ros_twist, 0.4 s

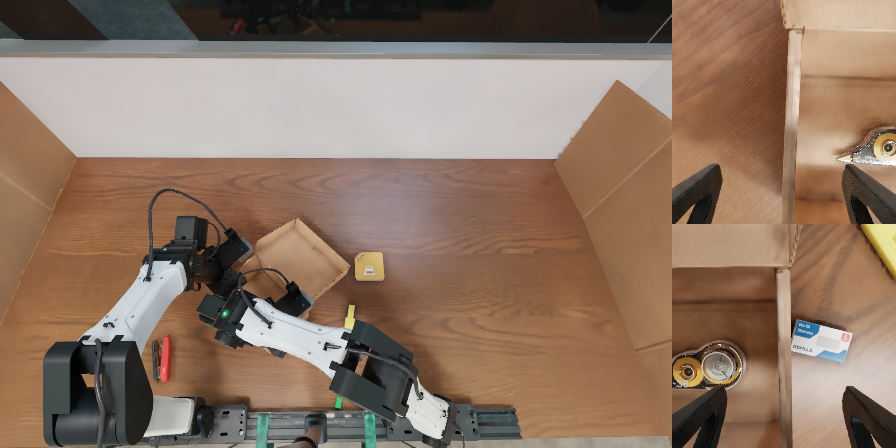R 195 73 87, 21 -24 -95, -72 -69 2, 68. L 324 212 88, 26 -25 -93, -68 -73 0, 71. Camera 27 -23 881, 48 -3 -87, -1 -100 2

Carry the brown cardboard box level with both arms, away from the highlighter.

right_twist: {linear: {x: 0.000, y: -0.003, z: -0.002}, angular: {x: 0.00, y: 0.00, z: 0.00}}
right_gripper: {position: 0.069}
left_twist: {linear: {x: 0.000, y: 0.001, z: -0.002}, angular: {x: 0.00, y: 0.00, z: 0.00}}
left_gripper: {position: 0.070}
